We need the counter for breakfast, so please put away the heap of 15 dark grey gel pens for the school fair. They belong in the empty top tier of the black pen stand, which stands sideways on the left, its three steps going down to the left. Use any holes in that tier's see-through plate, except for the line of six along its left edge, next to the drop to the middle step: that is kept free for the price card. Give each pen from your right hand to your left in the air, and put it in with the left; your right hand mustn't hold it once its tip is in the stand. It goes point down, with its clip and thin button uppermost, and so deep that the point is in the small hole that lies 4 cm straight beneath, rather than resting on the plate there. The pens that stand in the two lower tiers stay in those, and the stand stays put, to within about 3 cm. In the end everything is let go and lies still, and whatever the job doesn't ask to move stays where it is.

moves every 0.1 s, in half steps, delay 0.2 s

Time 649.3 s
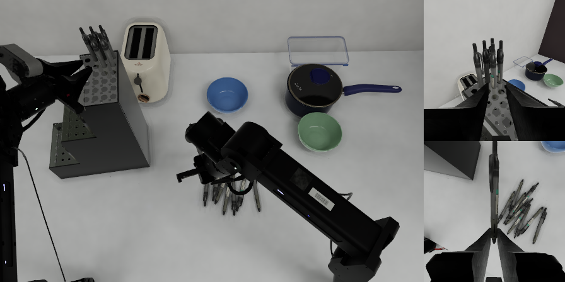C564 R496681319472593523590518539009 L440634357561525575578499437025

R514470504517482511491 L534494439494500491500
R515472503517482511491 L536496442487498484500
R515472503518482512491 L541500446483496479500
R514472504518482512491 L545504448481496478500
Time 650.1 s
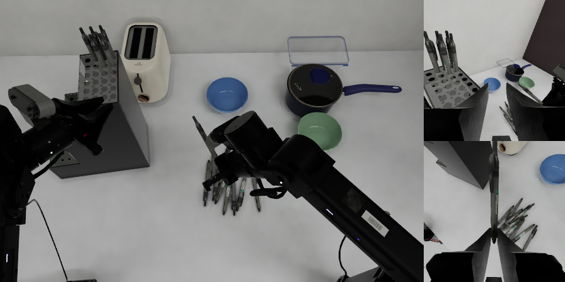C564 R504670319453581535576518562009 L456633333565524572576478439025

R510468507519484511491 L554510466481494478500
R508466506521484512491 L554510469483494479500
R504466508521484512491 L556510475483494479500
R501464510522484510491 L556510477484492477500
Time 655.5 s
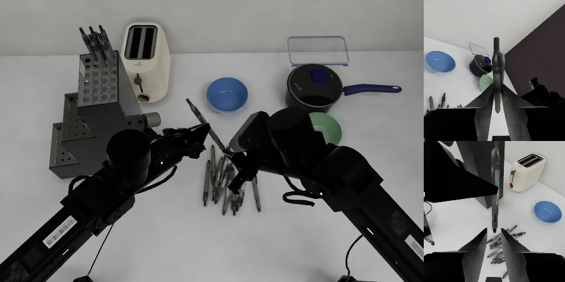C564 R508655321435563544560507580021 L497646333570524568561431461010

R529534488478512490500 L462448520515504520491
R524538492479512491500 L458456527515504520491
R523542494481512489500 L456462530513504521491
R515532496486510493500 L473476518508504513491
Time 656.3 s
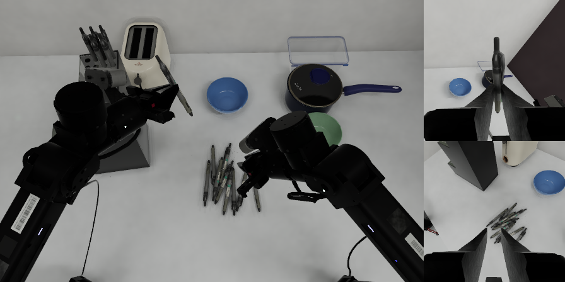C564 R516667318448578535570517569021 L483627344567524570571452448010

R527562496477518484500 L456476523512504518491
R529570496473522482500 L447476525514504519491
R528568497475524481500 L443480524512504518491
R527568496476524482500 L441488520512506518491
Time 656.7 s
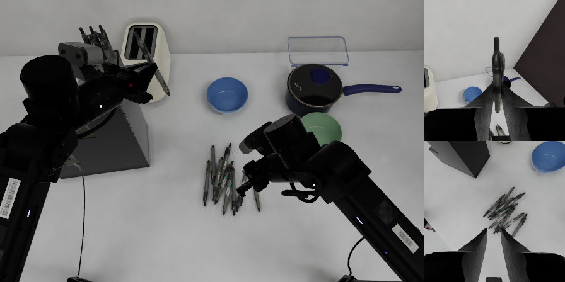C564 R520678317458586528578519559021 L473620350565524572575465444010

R528568495477524480500 L438492516512506518491
R527568496477524480500 L437500511512506518491
R528568497478524478500 L437506508512506518491
R527570496478526478500 L436512505513506516491
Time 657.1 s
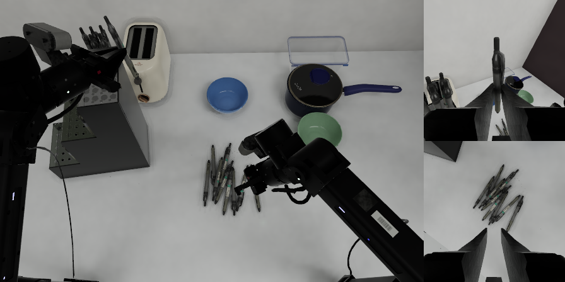C564 R523691316471594519588518545021 L459618354563524574577478440010

R527568496480526477500 L435516504513506516491
R522568496481526478500 L438518506513506516491
R522566496482526476500 L440518510513506516491
R516542498490518483500 L464514507509504511491
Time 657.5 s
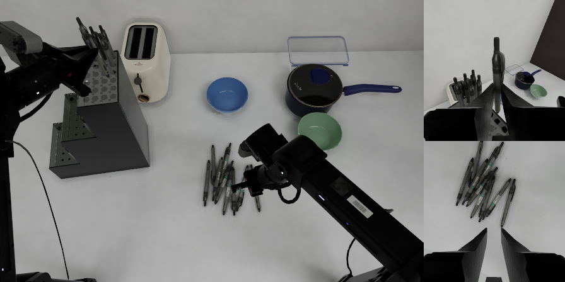C564 R527704316486599509595511529021 L446620356562524575578492438010

R513536499491514484500 L479514517504504505491
R509538497491514484500 L486512524
R509542497492516483500 L483516529
R508526498496512488500 L489510519
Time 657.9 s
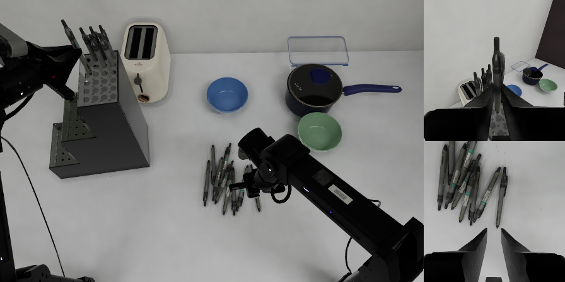C564 R529711316494600503598505520021 L440622359562524575577499436010

R508510498498506492500 L502504516
R508502498 L507504514
R508502498 L509508516
R508502498 L509508516
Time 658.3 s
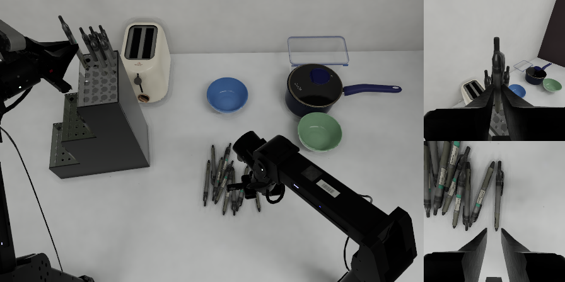C564 R529716316499600501599501514021 L438624363562524575577499436010

R508502498 L507508514
R507500497 L506506516
L506506516
L505506511
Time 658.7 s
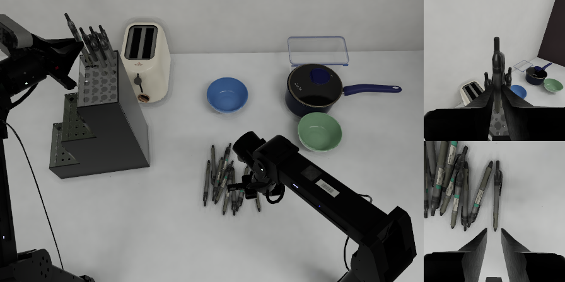C564 R530716315501600500599499514021 L439625366562524574577500436010

L502504504
hold
hold
hold
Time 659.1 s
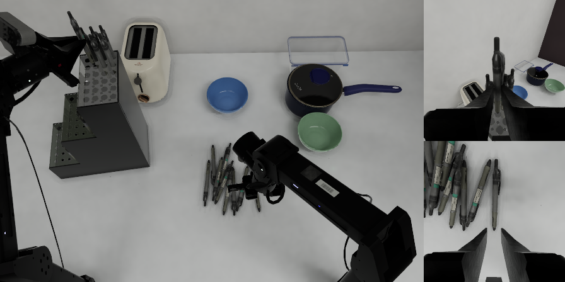C564 R530716315501600500599499514021 L439625367562524574577500436010

hold
hold
R501530503500502500500 L499514502500500500491
R499560504500504500500 L499524502
R499550504 L499516502
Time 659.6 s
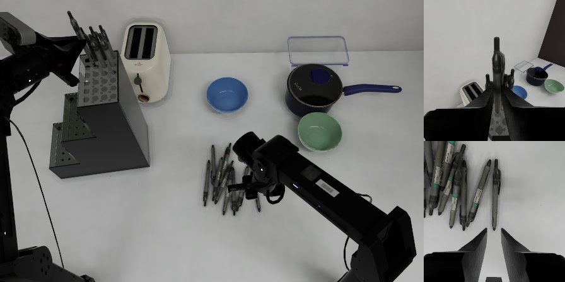C564 R530717315501600500599499514021 L439626367562524574577499436010

R498534506 L499508502
R498532506 L498508499
R501534503 L498508499
R501528503 L500504500
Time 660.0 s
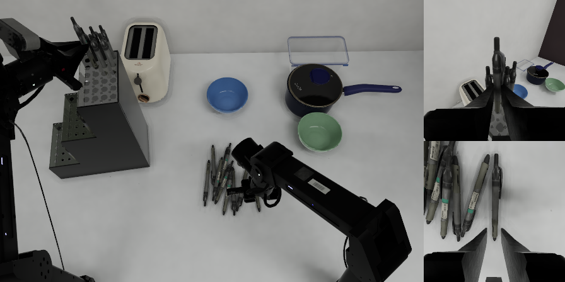C564 R530726315502600500599498513021 L439630367562524574577499436010

R501518503 L499500502
R502514501 L497500505
R502508501500500500479 L494500501
R502506501500500500479 L492500497
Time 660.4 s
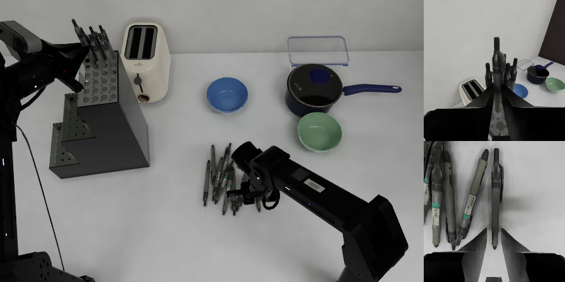C564 R530729315502600500599498512021 L439631368562524574577499436010

R504506501500500500491 L497500493
R504506501500500500491 L504500491
R504492501500500500491 L502500497
R503480499 L496500502
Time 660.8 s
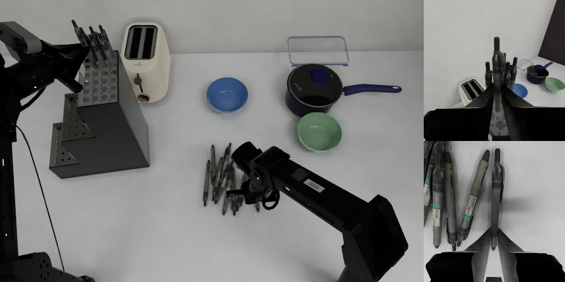C564 R529729316501600500599499512010 L439631367562524574577499436010

R501452498500494500491 L498502503
R500430500502488501491 L503502502
R478430493503478502491 L503510499
R461440483503472502491 L500518500
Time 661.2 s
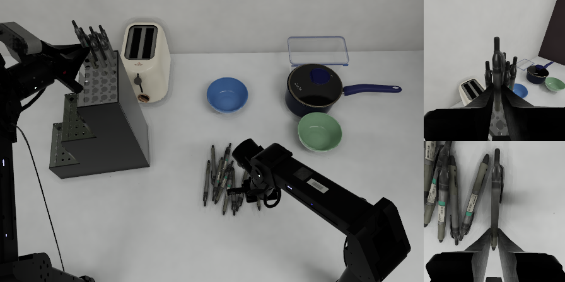C564 R530724316501600501599499514010 L439631367562524574577499436010

R453450480502472504491 L500518500
R451454484503474502491 L500518500
R446454483505472503491 L500518500
R447458482505472503491 L502518501
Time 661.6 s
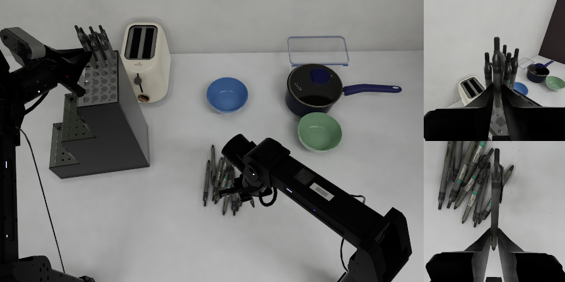C564 R521712314498600504595501531010 L439635367562525574577498436010

R448458484504474501491 L502516501
R448460484504474501491 L500514500
R463472487504480501491 L500510500
R469474489503482499491
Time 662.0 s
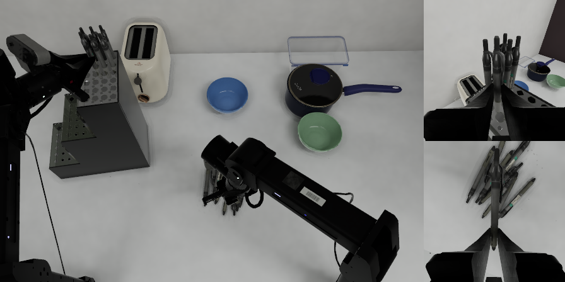C564 R510704311495600507588501547010 L439639367562525574577499436010

R470476492503484499491
R466476489503484502491
R481486492502490501491
R484488494502492501491
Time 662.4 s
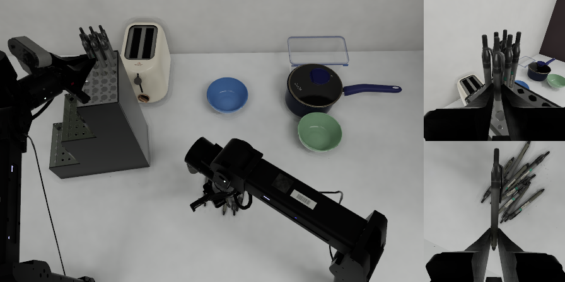C564 R504699310494599509583500556010 L439639367562524574577499436010

R483488496503492499491
R482486495502490501491
R486488496500492500491
R488490497500492500491
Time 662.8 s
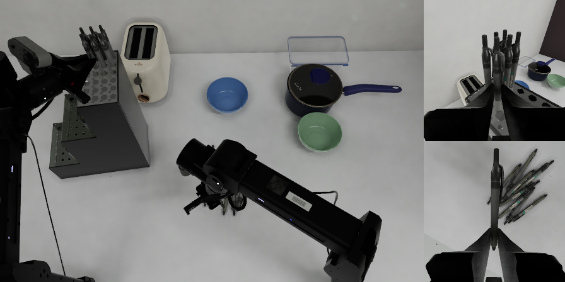C564 R500697309493599510580499560010 L439639367562524574577499436010

R487492494502492501491
R487490494502492501491
R488490497502494501491
R494494498
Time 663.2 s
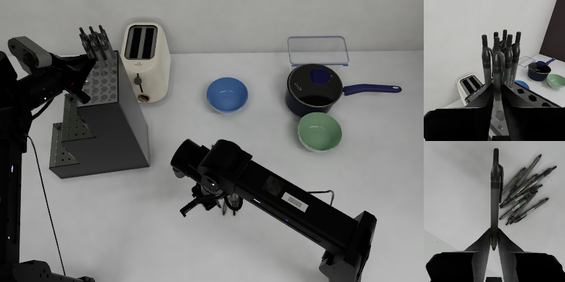C564 R498695308493599511578499563010 L439639367562524574577499436010

hold
hold
hold
R497490501502498504491 L500500500500500500514
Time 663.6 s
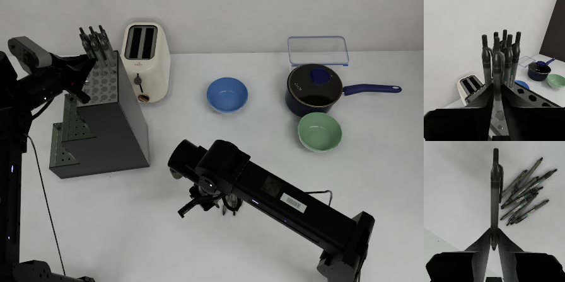C564 R498695308493599511577499564010 L439639367562524574577499436010

R497480501504496508491 L500500500500500500508
R499468502507494512491 L500500500500500500505
R499462504509494516491
R500464507509494516491 L491496489
R502466508509494516491 L483492479
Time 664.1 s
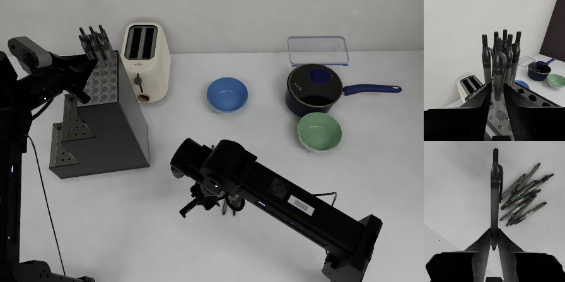C564 R498690308487598515575500566010 L439639367562524574577499436018

R502466508509494516491 L481478461503500499508
R502466508509494516491 L480470451502502501508
R502466511509492516491 L498470438500502500505
R504466512509492516491 L512480431
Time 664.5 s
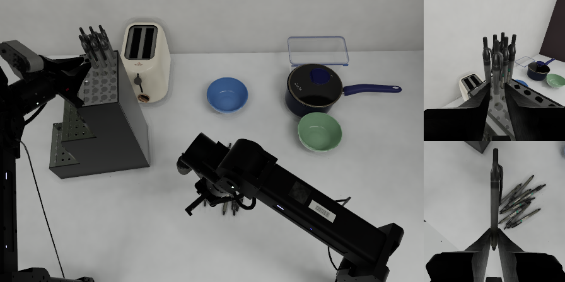C564 R499684310479596520573502568010 L437637363561524575578499437022

R506466513509492516491 L525488430
R506466513509494516491 L528492432498502496500
R506468513510494517491 L535496437492502490500
R506468513510492517491 L538498439485500483500
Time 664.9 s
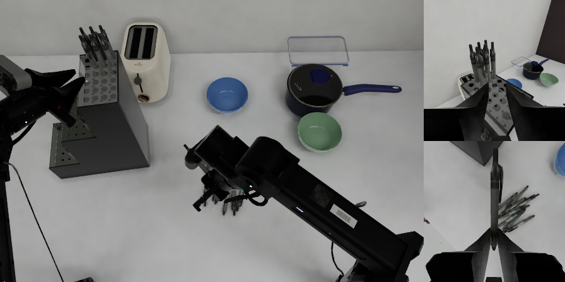C564 R501677313470592525570504571010 L439632348562523575577500437025

R506466513509492518491 L544500445482498481500
R504466515509492518491 L548506450480496479500
R504466515510492517491 L552508455480496479500
R503466517510492517491 L554508459480494479500
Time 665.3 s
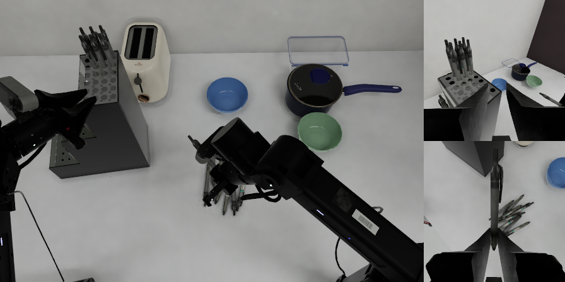C564 R503672315462588529568505573010 L447632338564523573577488437025

R502466516510492517491 L556508463481494478500
R502464516510492517491 L557508466483494479500
R499464516513492516491 L557508469483494479500
R498464518513492516491 L558508471485494480500
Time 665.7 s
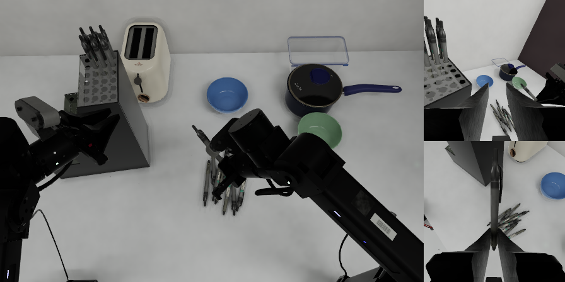C564 R505666318454582533565506576010 L459634329566524571575471440025

R495462518512492518491 L559510477485494480500
R492462519512492518491 L558510481483492479500
R482464519512494518491 L559514487483492479500
R475466519513494516491 L559516491485492480500
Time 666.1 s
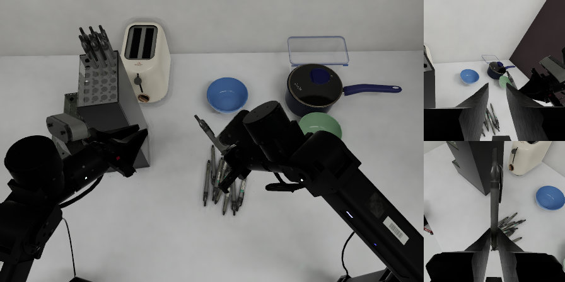C564 R506660322446575538562505579010 L473638322569524568570453446025

R482476512508494513491 L554516498486492481500
R489484505504496508491 L544514503488494482500
R493490500501496506491 L534510506490494486500
R494490501 L520502506495496489500
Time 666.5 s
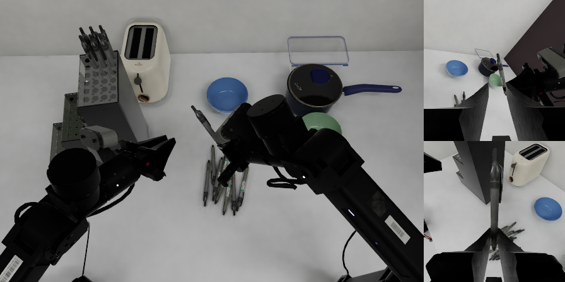C564 R503657324441570540560505580010 L485642321570524567566441453025

R496492499 L516502506497496491500
R496492499 L516502506497496493500
R496494499 L517504507497498493500
R497494501 L514504507497498493500
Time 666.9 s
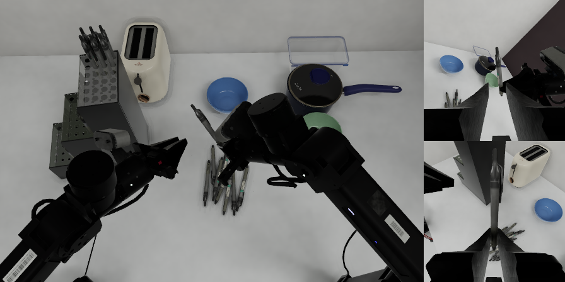C564 R503656324440570539559505581010 L489644321570524567563435457025

R499496502 L513502506497498493500
L511500505497498493500
L511500505499498494500
L511502505499498494500
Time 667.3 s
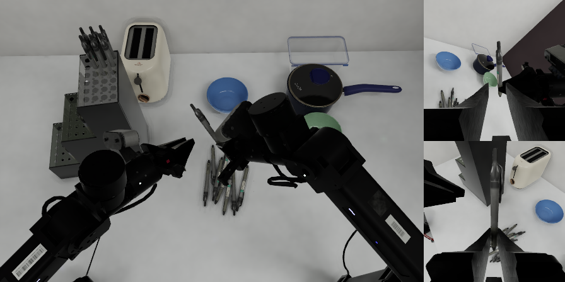C564 R503656324439569539559506581010 L492646322570524567561432460025

L507498504
L501496503
L499492502
L499492502
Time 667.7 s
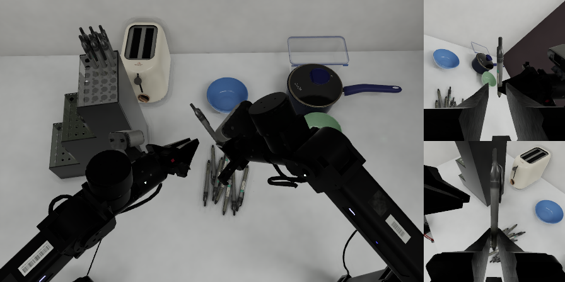C564 R503656324439569539559506581010 L493647323571524567561431461025

L499494502
L499494502
L499494502
hold
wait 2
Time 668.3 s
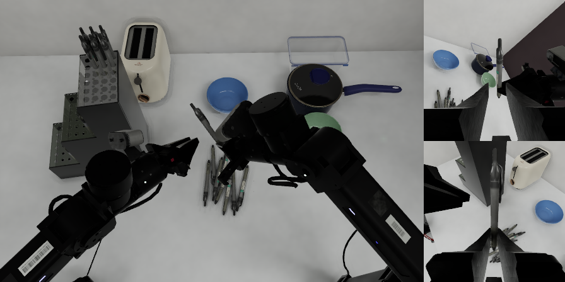C564 R503656324439569539559506581010 L493647323570523567560431461025

L522504514
L543508529
L544512532
L530508527
L517498518
L511498509
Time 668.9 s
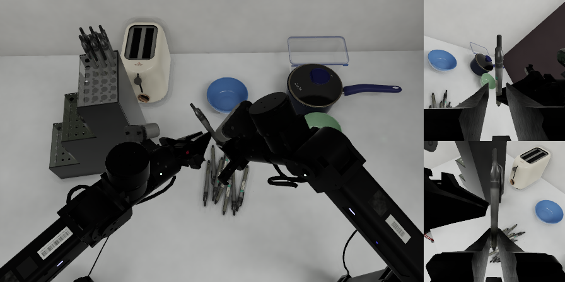C564 R503656324439569539559506581010 L500649328570523567561431461025

L505500503500500500475
L503500502500500500475
L502500501500500500488
L502502501500500500491
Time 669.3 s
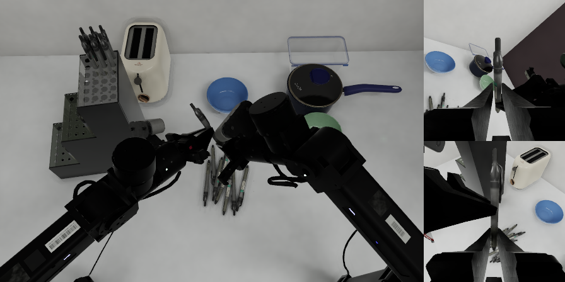C564 R503656324439569539559506581010 L501649329570523567560431460010

L500500500500500500491
L502500501500500500491
R501500498500500500514
R500500500500502500513
R498500499500500500510
hold
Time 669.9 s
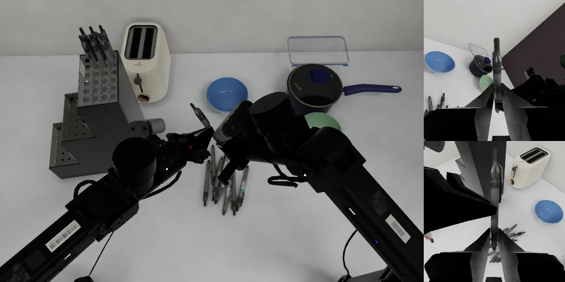C564 R503656325439569540559505581020 L501649330570523568560431461010

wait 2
R513488492 L487492508
R524476485 L475486519
R532494488502494489500 L469464520506502509491
R535522495504486479500 L473446515513504516491
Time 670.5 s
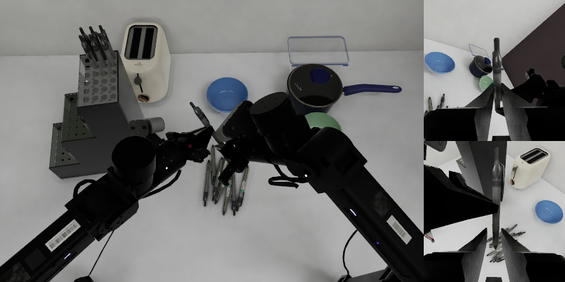C564 R503654324439569540559505581021 L500647331570522568560430461010

R528536497502484475500 L479450510514506519491
R523544501501482477500 L475458519514504522491
R521550504502480475500 L471460526513504523491
R518550505501480477500 L471462526513506521491
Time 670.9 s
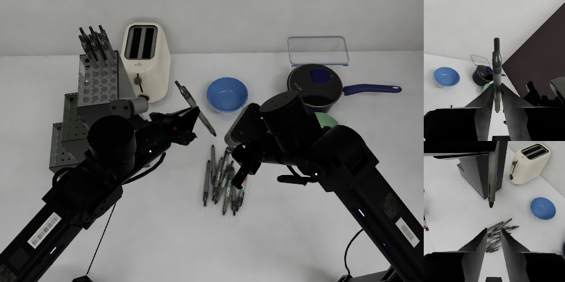C564 R509657323444574537552496585021 L494635335568521570565440454010

R516550506501478477500 L467462528514506522491
R516552506501478477500 L463462530516506523491
R516550506500480478500 L467466528514506522491
R517556507501476474500 L462474525513506521491
